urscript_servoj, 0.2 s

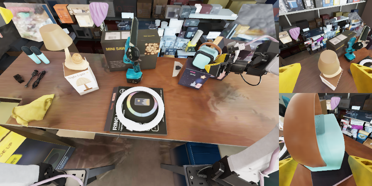R joints -28 115 90 -32 -65 -47, 476 -389 188, 63 70 -34, 71 -69 -11, 93. L joints 28 99 121 -56 55 31, 424 378 432, 81 -50 -31, -54 -84 -5, 93. Camera 63 -7 548, 54 -2 -84, -2 -100 1
servoj([-0.4850, 2.0003, 1.5746, -0.5591, -1.1419, -0.8232]) # right
rq_move(2) # right
servoj([0.4836, 1.7275, 2.1202, -0.9699, 0.9628, 0.5357]) # left
rq_move(2) # left

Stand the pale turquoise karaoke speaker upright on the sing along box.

servoj([-0.5793, 1.9417, 1.6397, -0.7165, -1.2188, -0.9840]) # right
rq_move(0) # right
rq_move(0) # left
